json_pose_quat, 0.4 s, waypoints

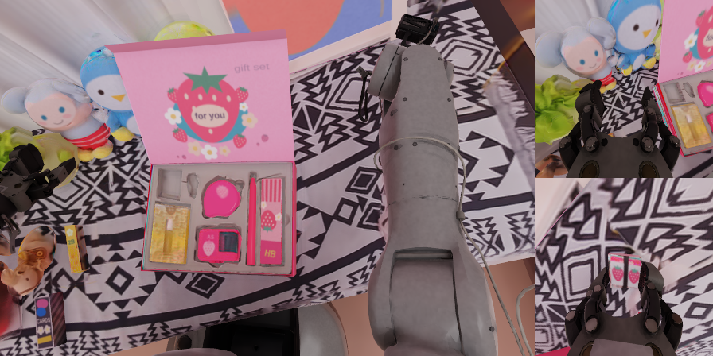R 589 -358 21, 39 -15 -91, -35 -94 0, 52. L 381 299 188, 79 -16 -59, -20 -98 0, 65. Camera 246 -201 705, 20 17 -96, 5 -99 -16
{"right": {"position": [0.589, -0.358, 0.021], "rotation": [0.040, 0.961, -0.173, 0.211], "gripper": 0.052}, "left": {"position": [0.381, 0.299, 0.188], "rotation": [0.045, 0.886, -0.092, 0.453], "gripper": 0.065}}

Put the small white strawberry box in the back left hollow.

{"right": {"position": [0.589, -0.357, 0.045], "rotation": [0.043, 0.961, -0.172, 0.214], "gripper": 0.012}, "left": {"gripper": 0.066}}
